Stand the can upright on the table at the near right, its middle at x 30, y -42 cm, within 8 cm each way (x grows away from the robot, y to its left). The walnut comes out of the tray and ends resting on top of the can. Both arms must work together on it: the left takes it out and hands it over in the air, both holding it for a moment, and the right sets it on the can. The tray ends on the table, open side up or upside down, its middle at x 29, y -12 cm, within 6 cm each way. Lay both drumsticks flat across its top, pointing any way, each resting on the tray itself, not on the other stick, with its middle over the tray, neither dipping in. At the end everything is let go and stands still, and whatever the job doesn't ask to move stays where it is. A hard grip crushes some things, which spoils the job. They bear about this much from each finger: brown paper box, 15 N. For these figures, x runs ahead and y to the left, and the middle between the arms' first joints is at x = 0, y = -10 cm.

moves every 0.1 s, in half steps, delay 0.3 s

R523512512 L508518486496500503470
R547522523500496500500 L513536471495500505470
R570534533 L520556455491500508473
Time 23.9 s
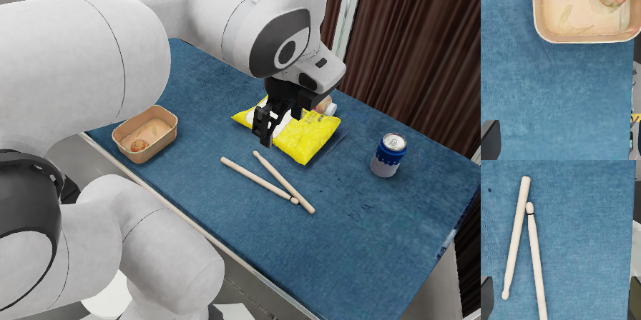C551 R517649387501600500434501425085e440565297 L424651467498600500433499426085e347564379

R587544538496494503500 L526572444487498509483
R596550540496492503500 L529582439487498509492
R580542533494492503500 L525568450489496506500
R580542535494492503500 L523568453489496506500
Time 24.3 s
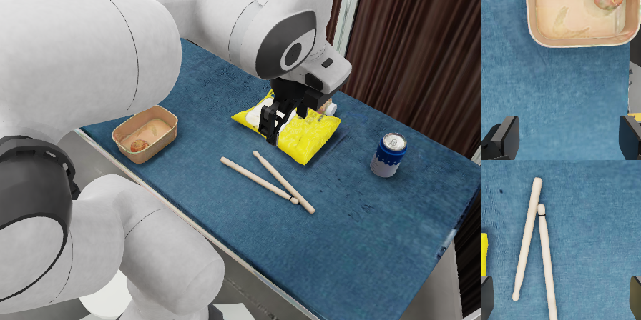C551 R522651390502600502435503424085e443563300 L425654464496600499432496427058e348563380

R583542537496492501500 L523570453489496508500
R590542542496492501500 L525578448487496509500
R576538532496492501500 L520568455489496508500
R580540533496492501500 L520572455489496508500
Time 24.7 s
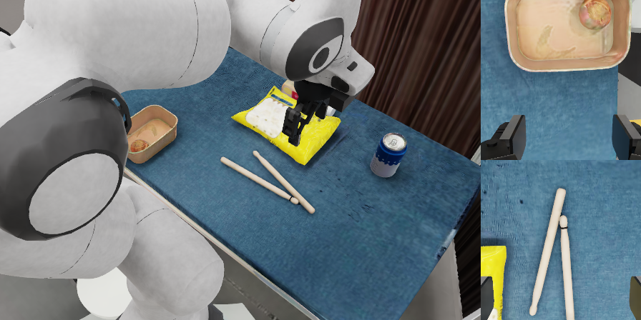C551 R532657394501600502436502423085e453558310 L428663458492599494432490427054e351561384

R584542534496492501500 L520576455487496509500
R591544539496492501500 L521582451487496509500
R578538532496492501500 L516570458489496508500
R580542535496492501500 L517574460489496508500
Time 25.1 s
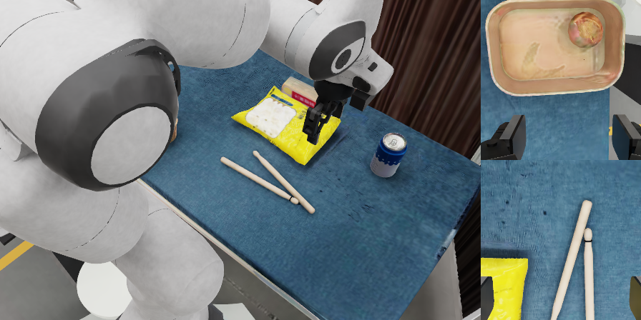C551 R542661399501600502438502422085e462556320 L431671452488599489433484427054e355559388

R583544539498492500500 L517578460487496509500
R590548542498492500500 L516586458487496509500
R574542534498492502500 L513574463489496508500
R577544538498492502500 L510568467489496508500
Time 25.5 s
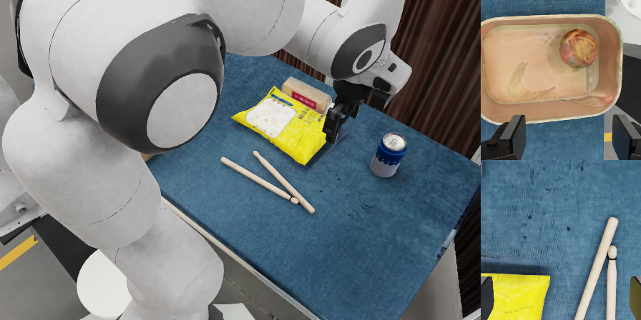C551 R552666404501600501440501420085e471556329 L433681448485598485434479428054e362557394

R579544542500492502500 L509560472491496506500
R586546546500494502500 L511556475491496506500
R573540539501494504500 L510544478493496505500
R575544540501494504500 L509532482495496505500
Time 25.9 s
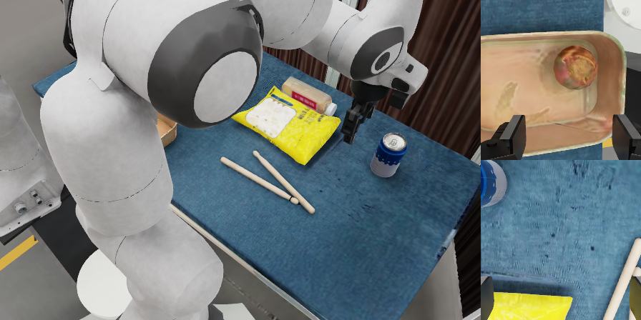C551 R563671408501600500443500418085e479559337 L434690444482596480435473429054e369556401

R576544542501494504500 L509518486
R575542540501494504500 L510510490
R568540538501494504500 L511506492
R555534530 L511506492
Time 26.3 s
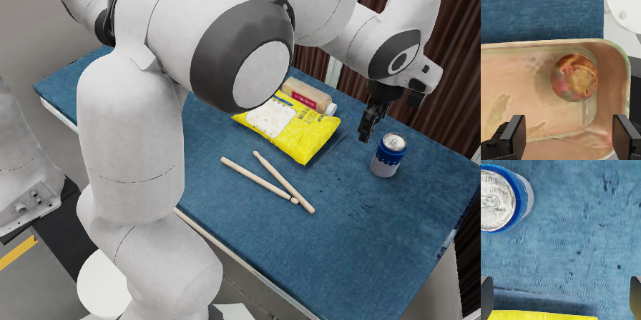C551 R572675413501600499444500417085e487562345 L434695442480595478436470429054e374556405

R544530526 L508506490
R537524521 L505506493
R530520519 L504504497
R525518515501496504500
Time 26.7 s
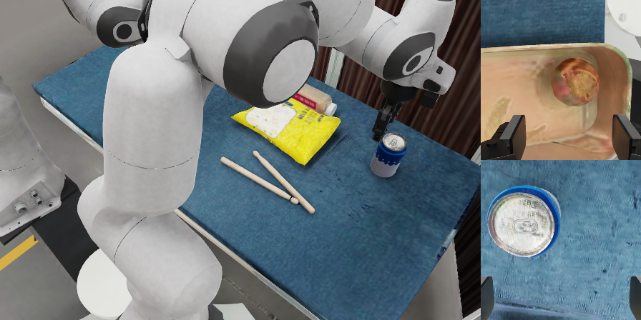C551 R581680417501600500446500416085e494567351 L435696441479595477437469429054e375556406

R523516514
R521516512501496504500
R519516513
R518518511501496504500
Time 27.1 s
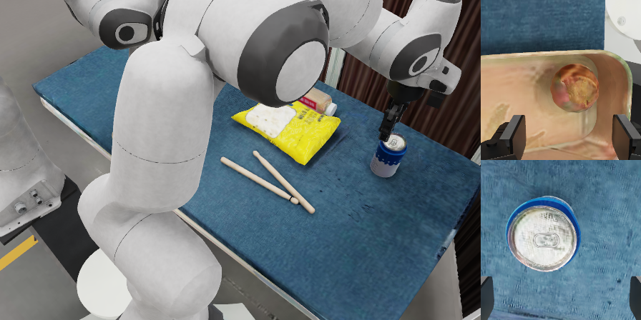C551 R585682419502600500446501416085e497569354 L436697440479595477437469429054e376556406

R512516510499496506500
R507514507499498506500
R505510505
R503508504
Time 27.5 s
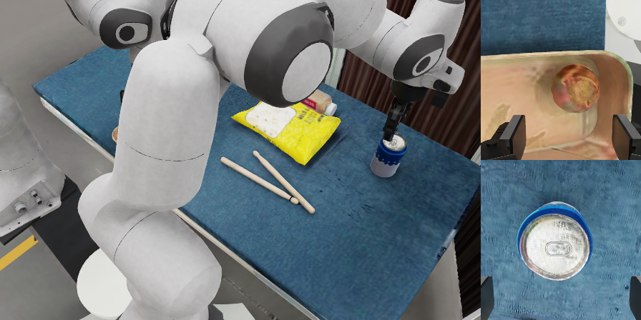C551 R588683420502600500447501415085e499571355 L436697441479595477437469429054e376556406

R501508504
R500508502
R500508502
R502506502
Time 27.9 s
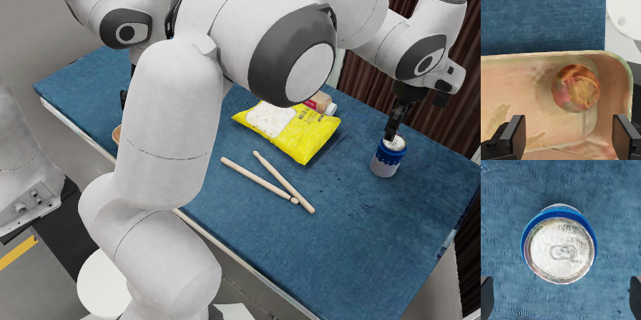C551 R589683421502600500447500415085e500572356 L436697441479595477437469429054e376556406

hold
hold
hold
hold
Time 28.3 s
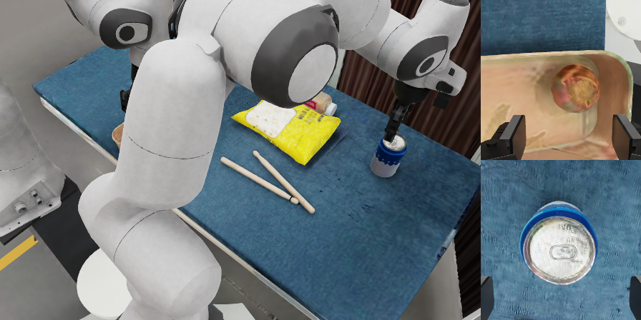C551 R589684421500600500448499415085e501572357 L436697441479595477437469429054e376556406

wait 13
R507524495 L493524487
R516548489 L491546475500498500500
R518576488 L486572470
R519600492 L485592464
R516592499 L487590464
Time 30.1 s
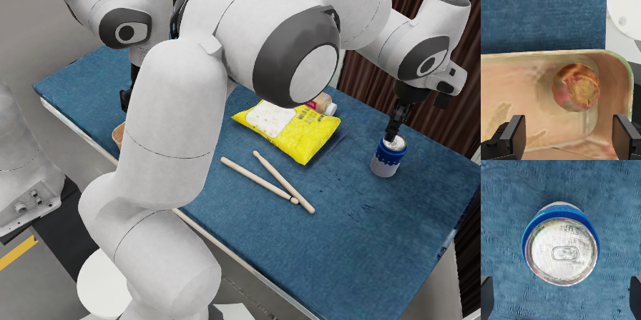C551 R589684421499600500448499415085e501573357 L436696441479595477437469428054e376556406

R513574504 L489582463
R509550506 L496562470
R510534508 L501548475
R510520508505498495500 L504538481
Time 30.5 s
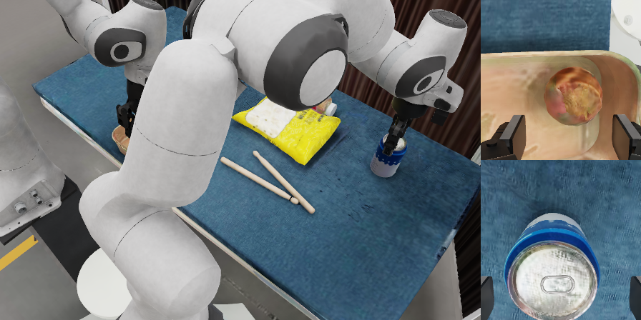C551 R590695419498600498447498415085e505576359 L432707438480595477438470427054e380557410

R511514506 L507534482
R509512504 L507526482
R507512503 L507520484
R507512503 L509516484
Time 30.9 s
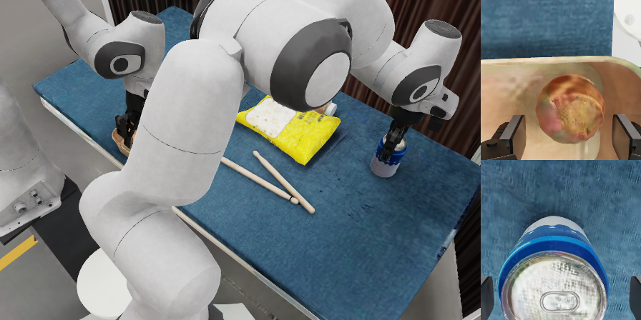C551 R590700419499600498448498415085e506578361 L431713436480595477438469428054e385558413

R505512503 L509514486
R505510503 L509512486
R504508501 L509512486
R502504502500500500460 L508512486498500500460
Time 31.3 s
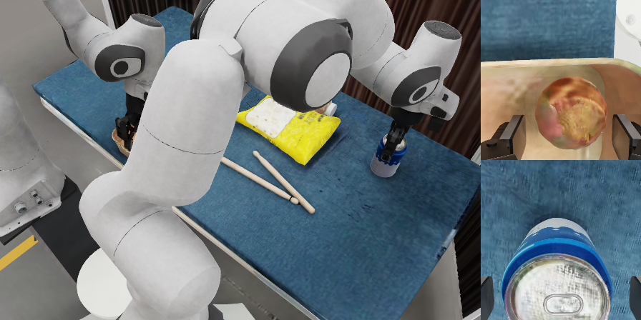C551 R591700419500600499448499415085e507578361 L430714436480595477438469428054e386558415

R502502502500500500460 L506508491500500500460
R500500502500500500460 L504506497500500500460
R500498502500500500460 L502502500500500500460
R500498500498500500460 L502502500500500500460
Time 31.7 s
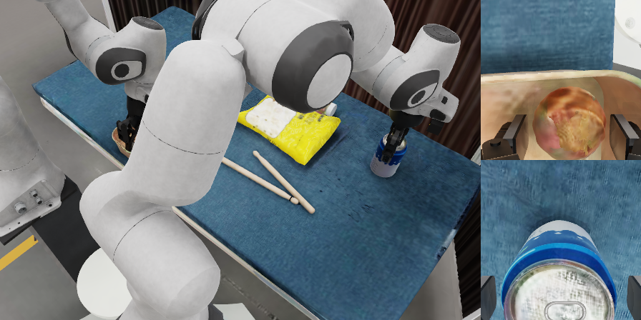C551 R591701419500600500448500414078e507578361 L431715434480595477438469428048e387559415

R500498500498500500460 L502502500500500500460
R500498500498500500460
hold
hold
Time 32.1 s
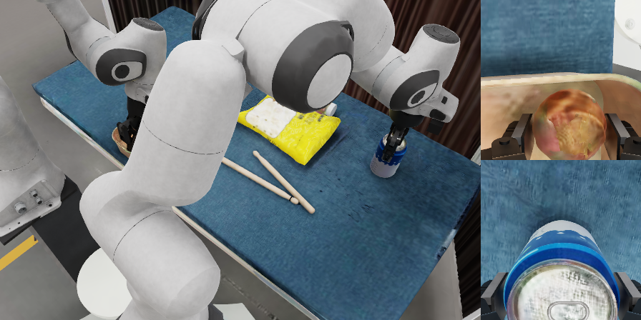C551 R591701420500600500448500414064e507578361 L431715434480595477438469428044e388559415

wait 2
R500478500 L507484505
R500458500 L510466508
R502436502 L518434517
R502418502 L521402524
R500426498 L517402523
R497442494 L508414521
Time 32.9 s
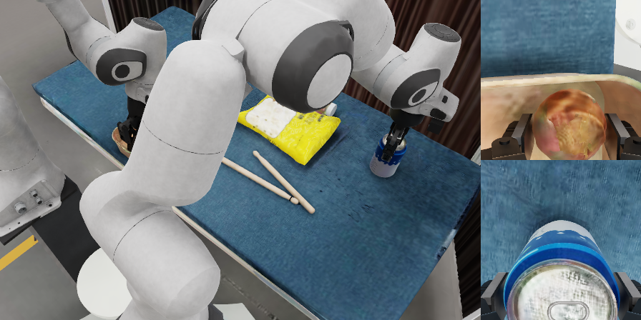C551 R591700420499600500448499414063e507578361 L432715434480595477438469428044e387558415

R496462491 L495434517
R496476491 L489448514
R496482489 L486456513
R496482491 L487456515
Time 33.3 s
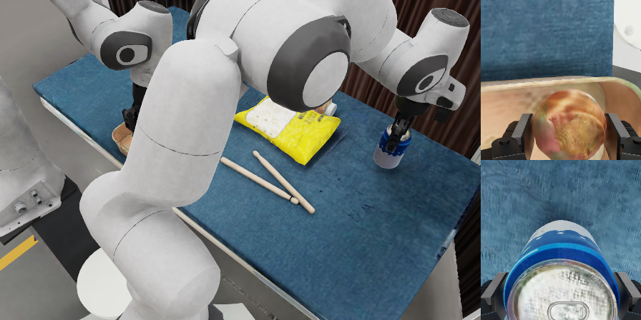C551 R592693421499600500448500414063e506577360 L437706436481595477437470429044e382557410

R496484491 L487462515
R495488493 L487466515
R495494495 L486470513
R495500497 L484472511
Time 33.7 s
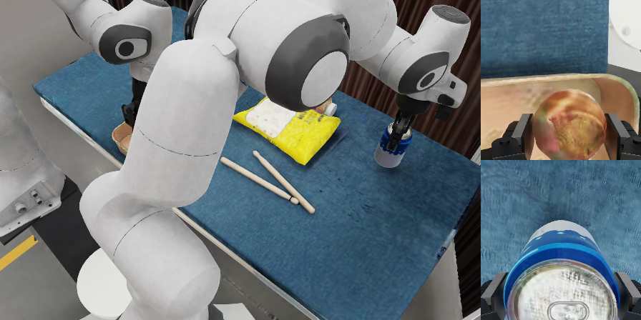C551 R592692421500600500449500414063e505576359 L437702436481595477437470429044e379557408

R498504498 L484474511
R500504500 L484474511
R502504502 L486476513
R505502503 L488482511
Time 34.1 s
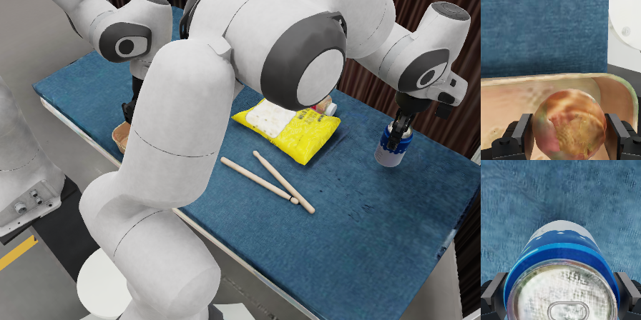C551 R591690420500600499448499414063e504575358 L437702436481595477437470428044e378556408

R505502503 L491490506
R505502503 L494498501
R505502503 L496504499
R505502503 L498506498
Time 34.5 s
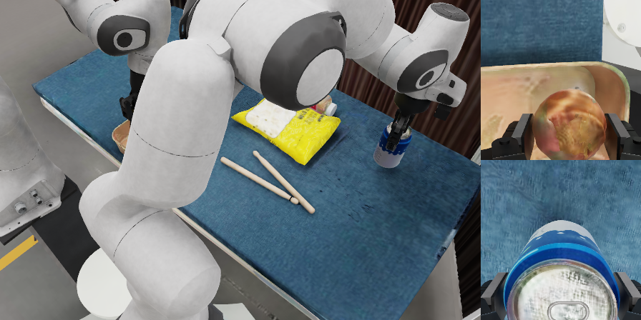C551 R591691419500600499448499415063e504575358 L436698438481595476438469428044e376556406

R505502503 L498506498
R505502503 L500506498
R505502503 L500506498
R503502504 L500506498
R502502502 L500506498
L500506498
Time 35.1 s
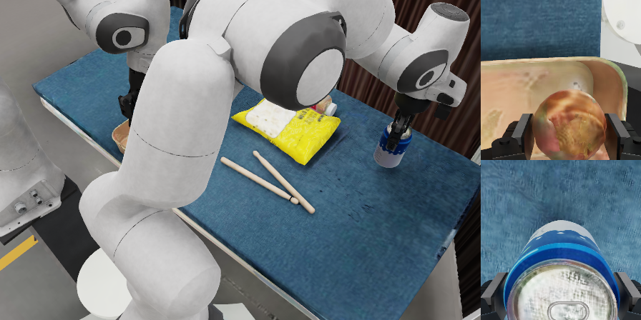C551 R591690419500600499448499415063e504575358 L435698438480595477438469428044e375556405

L500506500
L502504500
hold
hold
L504500501
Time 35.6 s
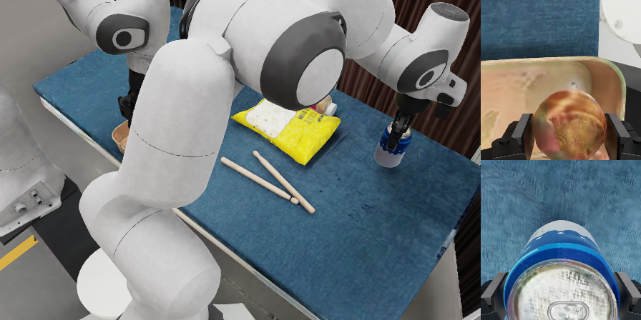C551 R591690420500600499448500415063e504575358 L435698438480595476438469428044e376556406

L504500501
L504500501
hold
hold
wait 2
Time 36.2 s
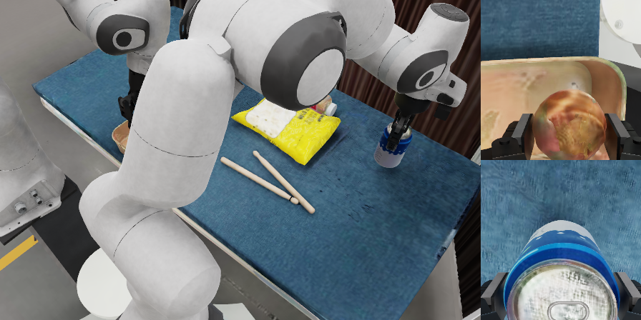C551 R591691420500600499448500415063e504575358 L435698438480595476438469428044e376556406

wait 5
R482500479500496502490 L510494500491496496490
R462500461500492502490 L518486499484492493490
R441500438500488502490 L528478499475490489490
R425496419502484500490 L535472501469490486490
R413488409502482500490 L537468501464490485490
R423480421502486500490 L531472502471492487490
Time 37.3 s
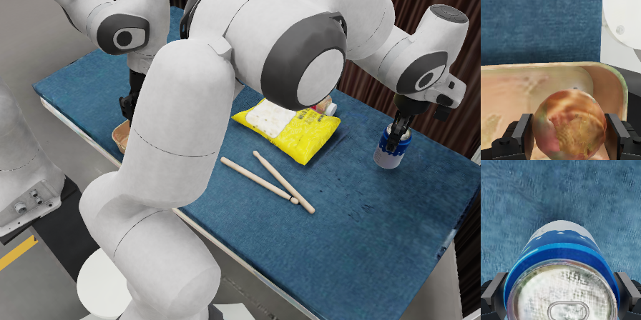C551 R590692419500600499449499414063e503574358 L436698438482595474439469427044e376556406

R419478420504486499490 L533472500469492488490
R419478420504484499490 L534472497467492488490
R412482413504482499490 L538468497464492485490
R424484425502484500490 L533472500471494487490
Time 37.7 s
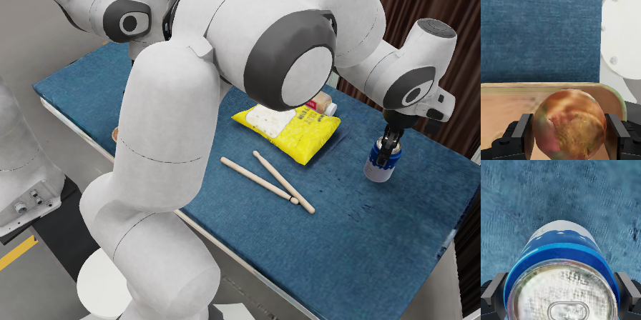C551 R583693410500600498453498412063e499569353 L440695438490592463441465427044e376556408

R422484424502484500490 L535472501469494486490
R421484422504484499490 L536470499467494486490
R416486415504482499490 L540466498464492483490
R427486427504484499490 L535472501471494485490
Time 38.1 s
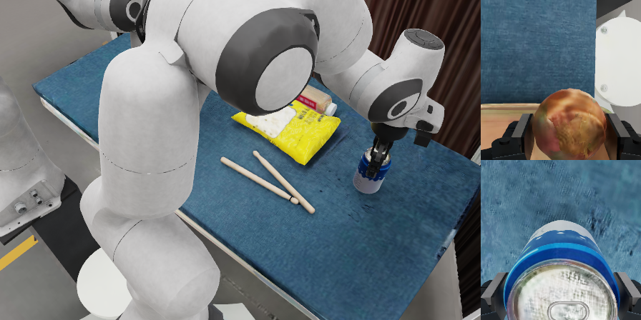C551 R574692401500600498459498409063e493564347 L444692438497588452443460429044e378557411

R424486425504484499490 L535470501471494485490
R422484424504484499490 L537468501468494484490
R416486417504482497490 L541464500464492483490
R427486429504484497490 L535468503470494483490
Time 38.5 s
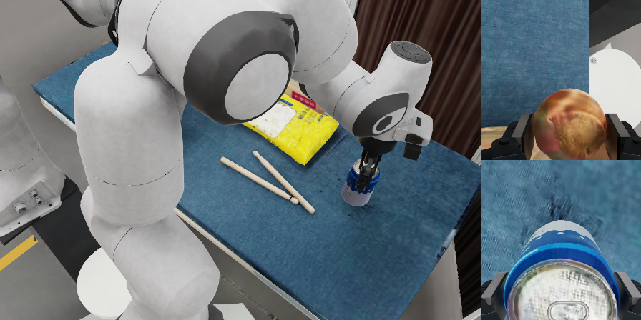C551 R566692392499600498464498407063e487561340 L448689437504582442444454431044e380557414

R425488427504484497490 L536468505470492483490
R422490426504484499490 L539466503468492482490
R417494418504482499490 L543462502466492480490
R430494432506484497490 L535468503472494481490
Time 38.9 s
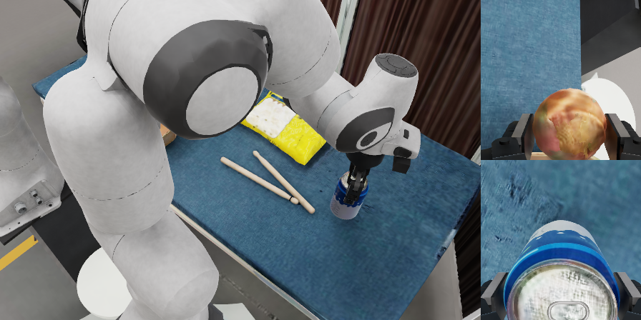C551 R558692383499600498470498405063e480558334 L452686437512574433445449434044e382558417

R435516437506486497490 L542464506465492478490
R438538445506488497490 L550456506459488476490
R451534459504490497490 L542462506465490478490
R464532470504492499490 L547460511463488477490
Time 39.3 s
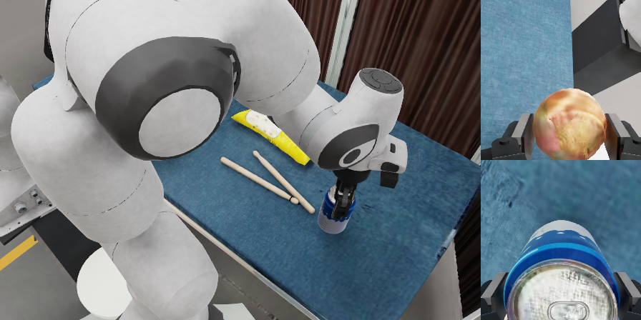C551 R550693374499600498475498403063e474557328 L457683437519564426445445438044e385559421

R478524482504494499490 L553456510460486475490
R487520488504494497490 L561446508453484470490
R490524490 L563444512451484469490
R490520490 L564446514449482467490
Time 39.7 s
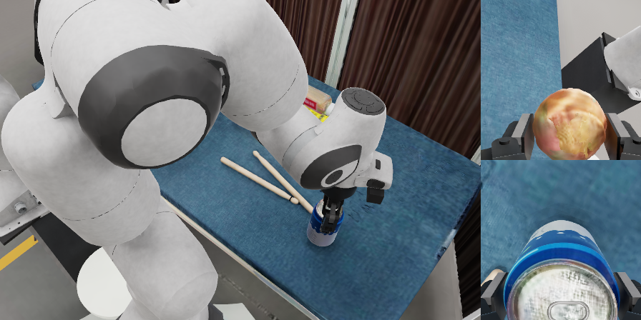C551 R544698369499600499478499402063e472556326 L462678436529550418444439443044e388561426

R490516490 L564446516451482467490
R490510492 L565446518451482467490
R490506492 L563446518451482467490
R490504492502496502522 L563444518451480467490
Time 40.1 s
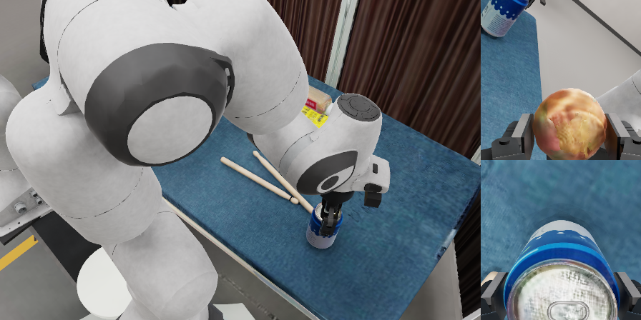C551 R544700369500600500479500402063e473556327 L470672436541527413443434452044e392564432

R490504492500498502522 L565444518451480467490
R493502493500500502522 L556450517457482470490
R493500497502500500515 L548456517464484472490
R493500497502500500507 L532468516475490478490
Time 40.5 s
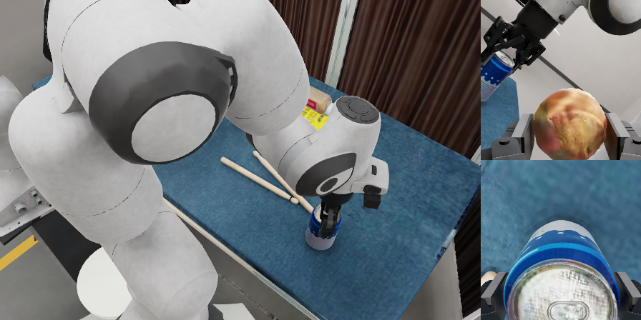C551 R544701369500600499480500402063e474557327 L477666436551504414440431461044e396568439

R494500499 L520474517486494482490
R494472499 L512478518493496485490
R496442501 L510478518495496487490
R490416510505500505500 L507480517498496488490
